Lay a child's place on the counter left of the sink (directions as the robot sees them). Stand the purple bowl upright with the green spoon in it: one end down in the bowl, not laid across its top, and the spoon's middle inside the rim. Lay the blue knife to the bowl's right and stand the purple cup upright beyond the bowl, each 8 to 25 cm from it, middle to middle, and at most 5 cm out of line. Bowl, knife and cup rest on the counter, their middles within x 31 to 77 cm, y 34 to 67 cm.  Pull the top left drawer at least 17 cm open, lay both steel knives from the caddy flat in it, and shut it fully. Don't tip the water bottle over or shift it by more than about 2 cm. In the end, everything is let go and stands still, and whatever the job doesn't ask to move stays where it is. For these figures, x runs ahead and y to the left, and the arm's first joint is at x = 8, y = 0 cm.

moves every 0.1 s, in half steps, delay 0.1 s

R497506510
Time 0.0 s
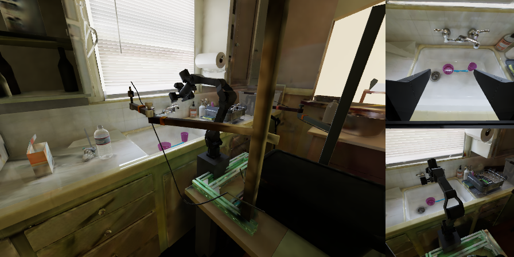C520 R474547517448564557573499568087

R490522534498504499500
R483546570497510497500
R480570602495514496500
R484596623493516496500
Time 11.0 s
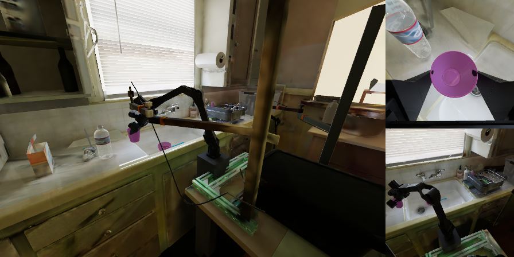C520 R405587473434575506509500600071

R418502501500476500500
R423506500500476500500
R427512499500478500500
R435514499500478500500
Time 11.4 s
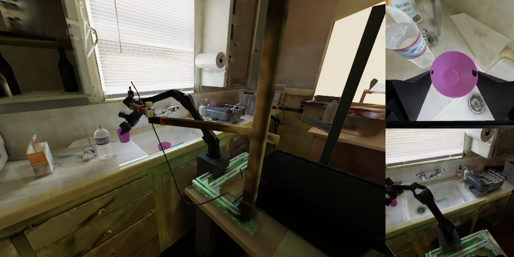C520 R389588473435575495493500600071

R446516500499480502500
R454518499499482502500
R463516497501486502500
R475512501502488501500
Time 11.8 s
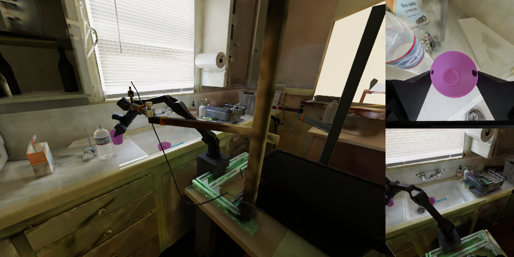C520 R379592472435575486480501598071

R485510500500492500500
R496506501
hold
hold
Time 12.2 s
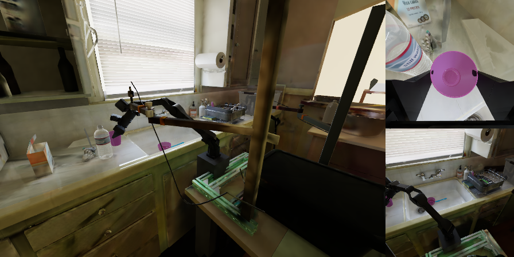C520 R376594472436575483475500597071

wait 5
R499504502
R500508500
R500512500
R500512500
R500510500
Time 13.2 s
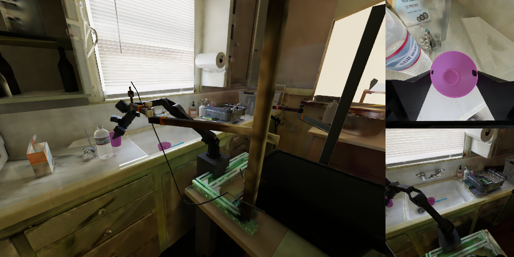C520 R376596472436575483475500597071

R500510500
R500510500
R500508500
R500508500
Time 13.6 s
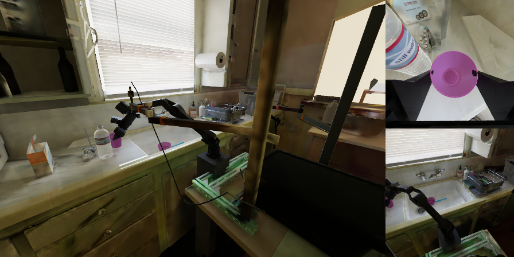C520 R376597472436575483475500597071

R500508500
R501508498
R500506500
R499510498
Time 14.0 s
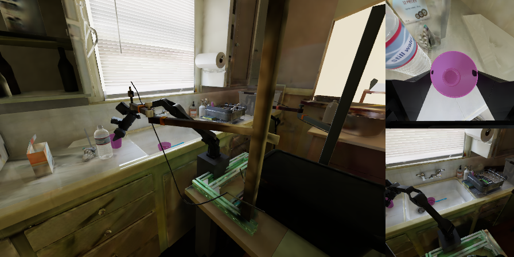C520 R376599472436575483475500597071

R499508498
R500508500500500500515
R500504500500500500515
R501504498500500500510
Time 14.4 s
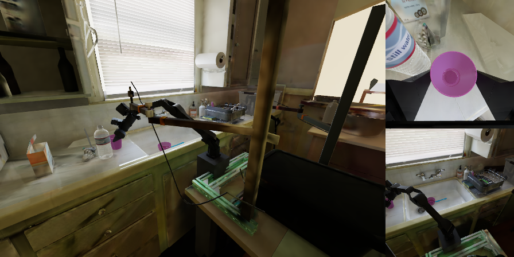C520 R376600472435575483475500597082

R501500498
hold
hold
hold
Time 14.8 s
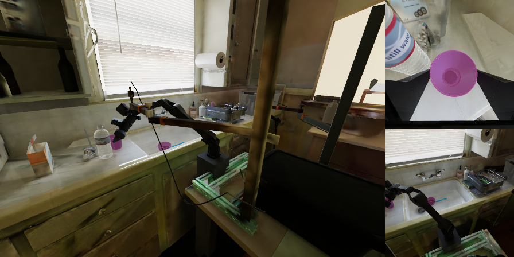C520 R376600472435574483475500597086

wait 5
R508476515496508501500
R528410554485524508500
R557340594473542515500
R582306608465550521500
R591324592467546519500
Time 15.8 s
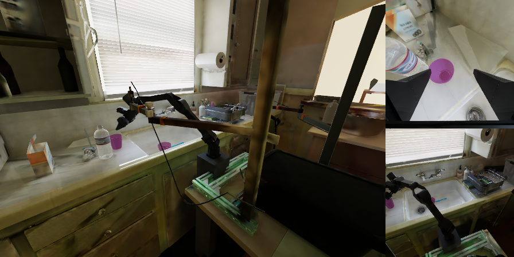C520 R383579485428568488495511599086

R570384559477530514500
R531450522490512505500
R506494502
hold
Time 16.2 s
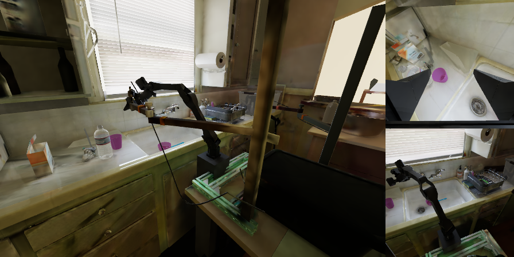C520 R393558495421560494512525596086

hold
hold
hold
R499508510500504500500
R502536534499512498500
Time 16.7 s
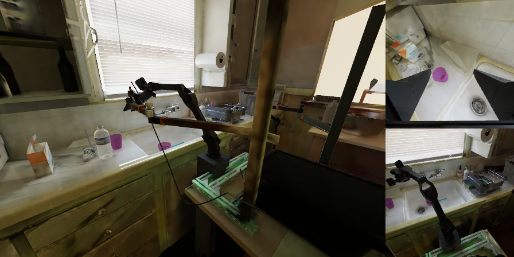C520 R393559495421561494512525596086

R508574569496526493500
R522610601491538487500
R539640620490548484500
R561660629491556483500
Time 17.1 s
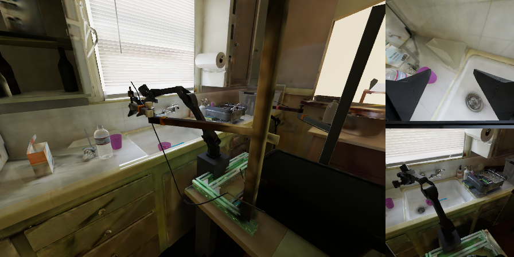C520 R397575510425565507531526591086

R586672632490562484500
R611676625490564484500
R634672609490564484500
R646660586491562487500
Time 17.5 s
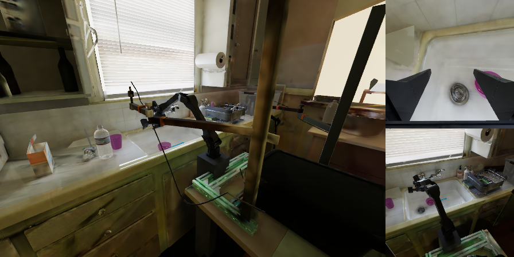C520 R417609535441574532569525568086

R647642565495560488500
R641618545497554491500
R624592527498544493500
R597566512498534493500
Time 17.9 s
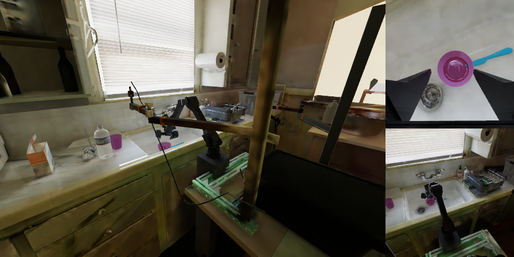C520 R446635546464579549592520535086

R557540505499520496500
R523516501499508498500
R504502499
hold
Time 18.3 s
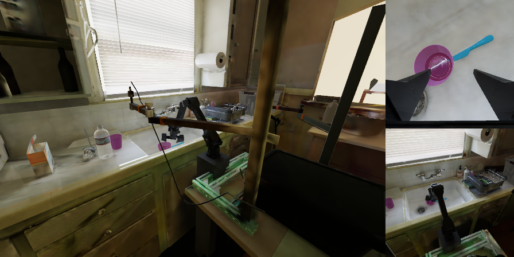C520 R456642547473581552596518523086

hold
hold
hold
R498510508502500501460
R498522512502500501460
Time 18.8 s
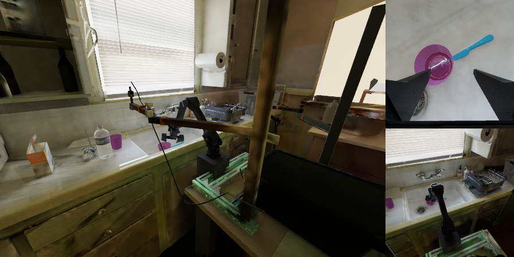C520 R456642547472581552596518523079

R498528514500500500469
R498522514500500500491
R498520514500500500508
R493520515
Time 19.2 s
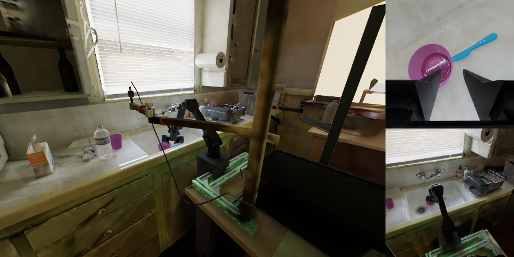C520 R456646550472580553596518523041

R492520514
R492518512
R495514511
R496510507
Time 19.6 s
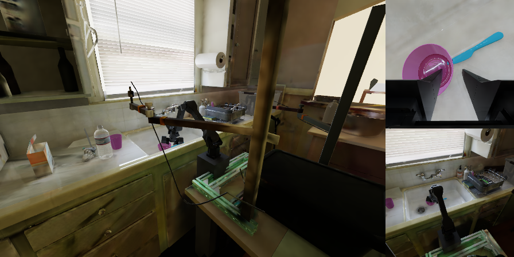C520 R455650552472580553596518523039

R498510508
R496512507
R498508506
R499506504
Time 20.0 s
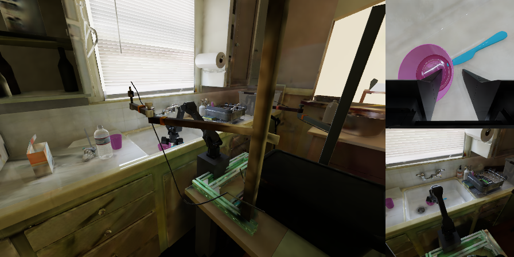C520 R454652553472580553596518523039

R497504503
R498504501500500500461
R499502502500500500461
R500502500500500500476
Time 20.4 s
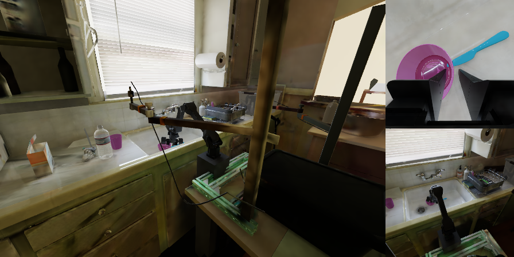C520 R454653554472580553596518523014

hold
hold
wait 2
R501490498
R502478499
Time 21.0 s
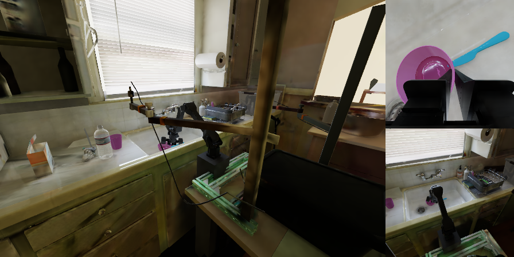C520 R454653554472580553596518523002

R501470498
R499470502
R500484500
R500494500
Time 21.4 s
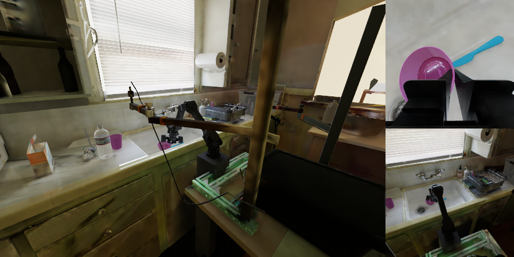C520 R454648554472580553596518523002

hold
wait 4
R492490493498496499498
R471466472498484499499
R445434440496468501499
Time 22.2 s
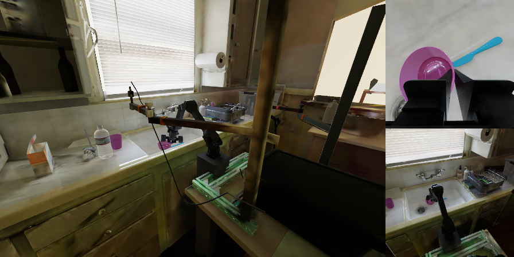C520 R453646553472581552595518525002

R429410403494454500499
R425390373492446498499
R434380351492440498499
R448376334492438500499
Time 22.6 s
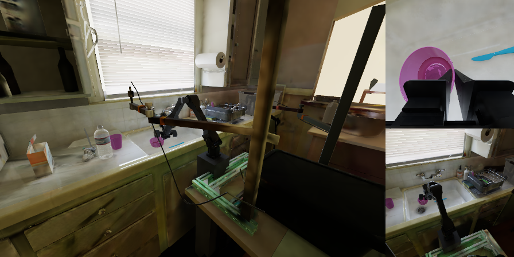C520 R439627533457583537583519553002

R467382331492438500499
R488396338494442500499
R503412357496450501499
R512438391496462501499
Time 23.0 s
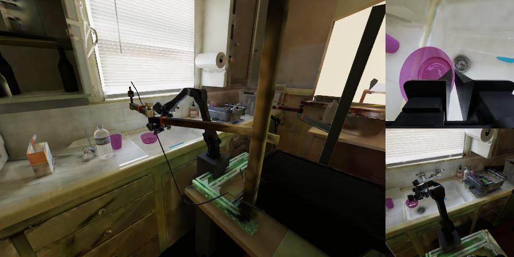C520 R433604501447584512554523581002

R509462434498476501499
R506486473498490499499
R500498492
hold
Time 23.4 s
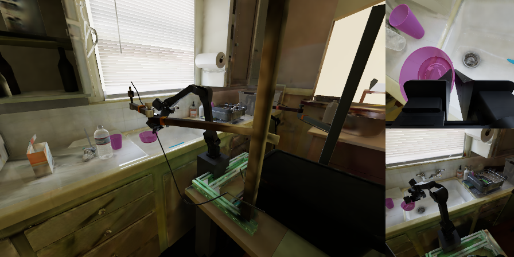C520 R434597490445584503542525587002

hold
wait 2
R488500492500496500499
R453500467499486502499
R412502432499474502499
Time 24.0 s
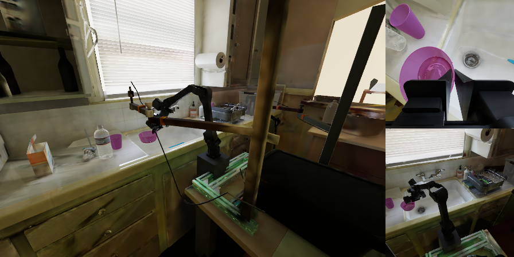C520 R432597489445584501541525588002

R381506395500464500499
R371512365500458500499
R379518347499456502499
R400522347499460502499
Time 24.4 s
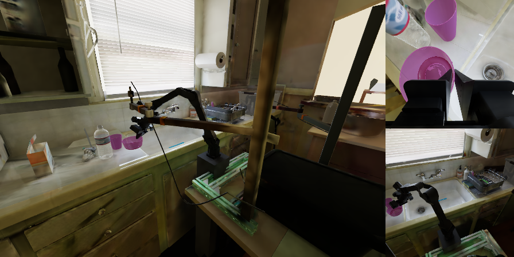C520 R409599467446583487517526595002

R430524366500468500499
R459516413500480500499
R483508466500492500499
R495502496
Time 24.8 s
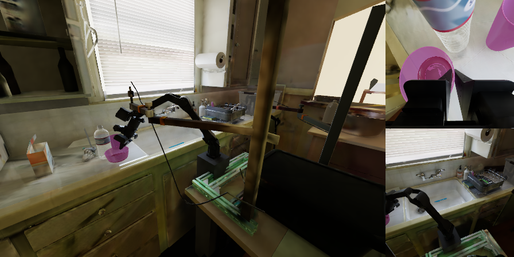C520 R396603444450583477498526597002

hold
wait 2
R501504498
R500508500
R500510500
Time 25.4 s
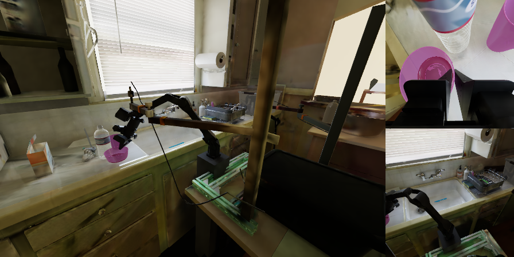C520 R396603444449583477498526597002

R500510500
R502512501
R500510500
R500512500
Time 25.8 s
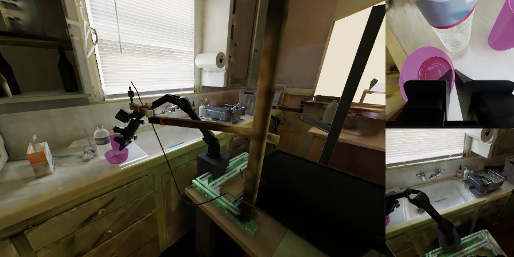C520 R396605444450583477498526597002

R500510500
R500510500
R500508500
R500508500501500498529
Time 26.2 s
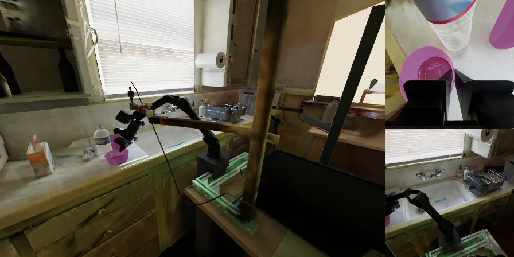C520 R396607444449583477498526597002

R500502500500500500529
R500500500500500500522
hold
hold
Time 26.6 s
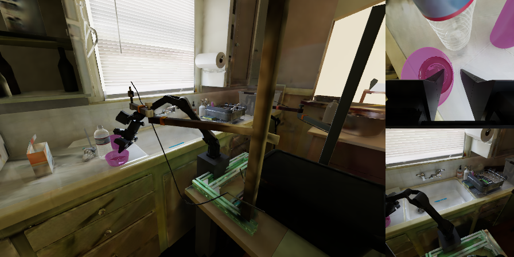C520 R396608444450583477498526597031

hold
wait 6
R503478503
R516432509
R529396513
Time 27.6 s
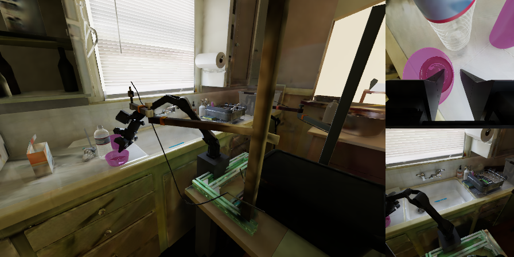C520 R397605444450584477498526597030

R530410511
R515458505
R504492499
hold
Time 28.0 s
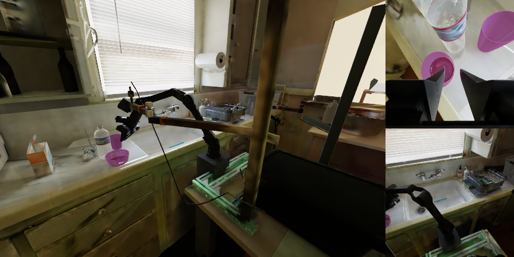C520 R401591446450583477499526597030

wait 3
R499510523501506498500
R502536584501528490500
R513566665503554482500
R537592730504578474500
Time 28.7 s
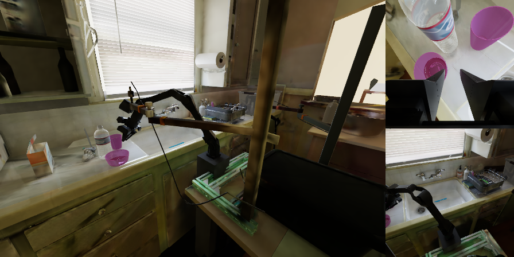C520 R401595456451585483510525596030

R573608764503592470500
R611610769503598470500
R640606749505594470500
R649592706504584474500
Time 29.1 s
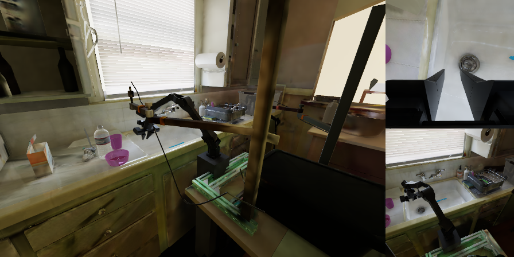C520 R419616507468594512569514571030

R633572649502566480500
R587542587502542488500
R534516533502516494500
R505504504
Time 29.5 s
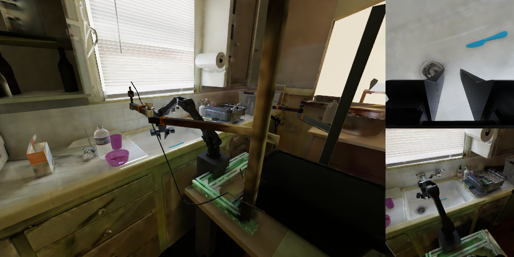C520 R441628533488596523592502538030

hold
hold
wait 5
R509506519502508501500
R532526562508532500500
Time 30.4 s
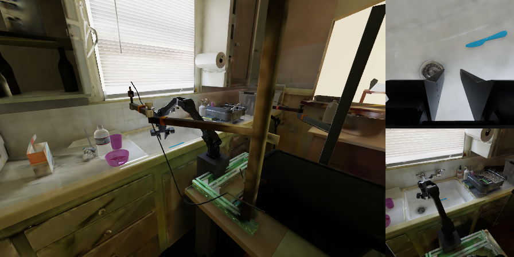C520 R441628534488596524592502538030

R564546615517558499500
R595562643523578499500
R610562642525580499500
R603554615525570501500
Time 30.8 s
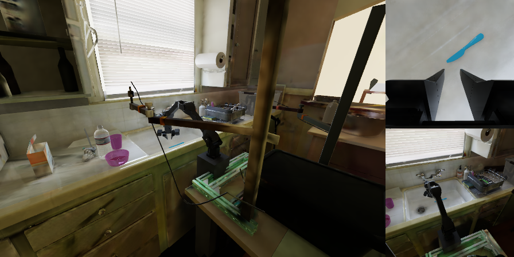C520 R455638555502593538600498499030

R574536574516546501500
R529516530508518500500
R505502506
hold
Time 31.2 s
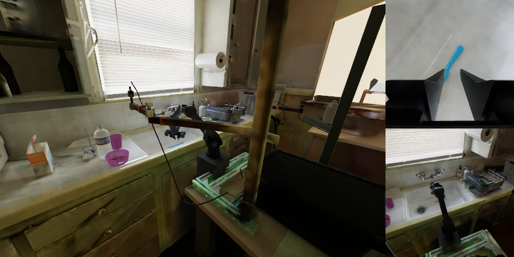C520 R467644568513588545596500472030

hold
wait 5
R503510505500502500509
R503522509500500500509
R505526512500500500505
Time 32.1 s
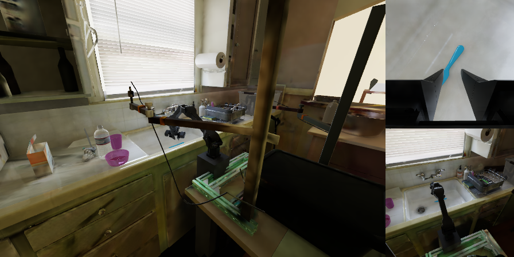C520 R467645568513588545596500472037

R504528514500500500508
R504528514500500500510
R503526511
R503526511
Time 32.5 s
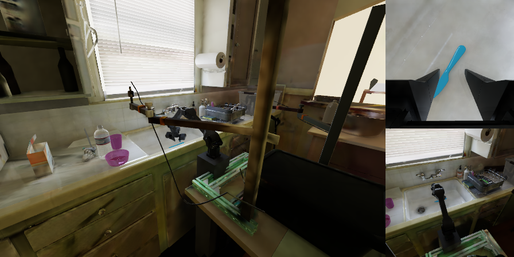C520 R469651571514588546596500471050

R502526513
R502522513
R503520511
R502518509
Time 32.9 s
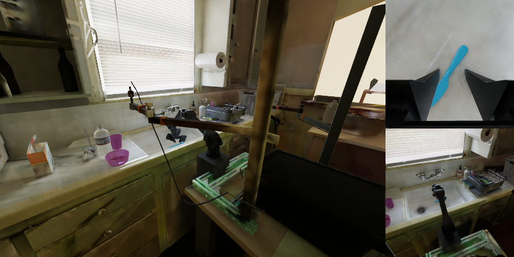C520 R469655573514588546596500471049

R502516509
R500514508
R501508504
R499508502
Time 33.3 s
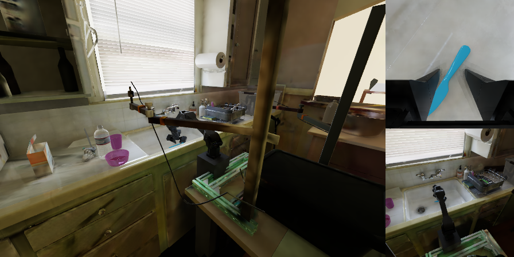C520 R470658574514588546596500471049

R501508504
R499506504500500500495
R501502502500500500495
R500500500500500500492
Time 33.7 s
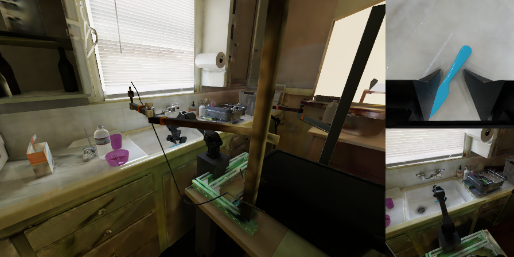C520 R470659575513588546596500471044

R501502498498500499492
R500500500500500500492
R499502502500500500492
R500502500500500500492
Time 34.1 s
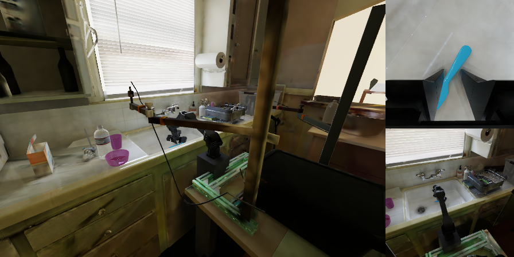C520 R470659575514588546596500471028

R500500500500500500492
R500500500500500500495
R500500500500500500493
R501502498498500499495
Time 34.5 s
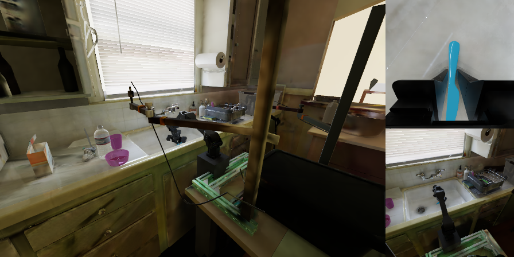C520 R470659575514588546596500471015

R500500500500500500495
R500500500500500500495
R500502500500500500495
R500498500500500500495
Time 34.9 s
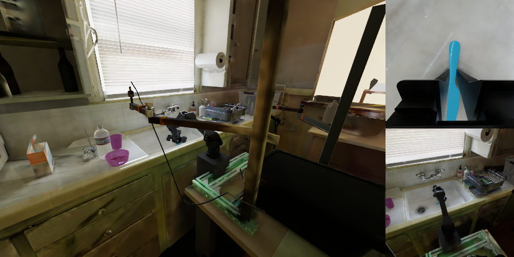C520 R470659575514588545596500471011

R500500500500500500495
R500502500500500500495
R500488500500500500506
R501476498
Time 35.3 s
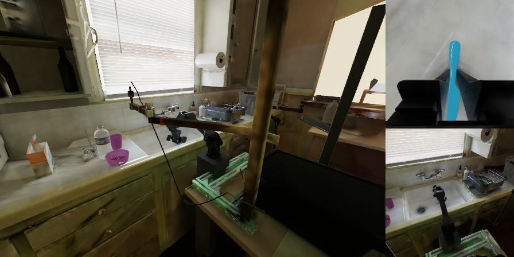C520 R470659575514588545596500471010

R502468499
R500468500
R499478502
R498490501
